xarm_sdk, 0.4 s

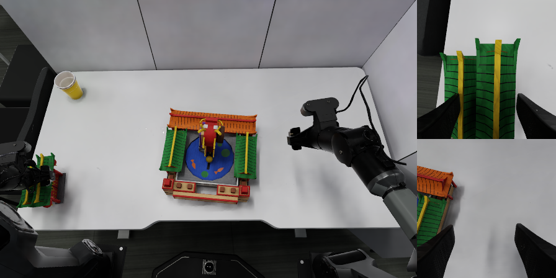R 322 -248 203, 52 9 -85, 17 -98 1, 71. L 222 502 106, 28 8 -96, 17 -98 -3, 68. Camera 2 -5 852, 42 2 -91, 1 -100 -2
right.set_servo_cartesian([322.3, -247.5, 202.9, 179.7, -31.8, 10.2])
right.set_gripper_position(608)
left.set_servo_cartesian([222.2, 501.5, 106.2, -178.3, -16.5, 9.5])
left.set_gripper_position(583)

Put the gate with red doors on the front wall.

right.set_servo_cartesian([322.3, -247.5, 202.6, 179.7, -31.7, 10.1])
right.set_gripper_position(614)
left.set_servo_cartesian([219.5, 493.5, 98.3, -179.9, -14.9, 9.3])
left.set_gripper_position(518)
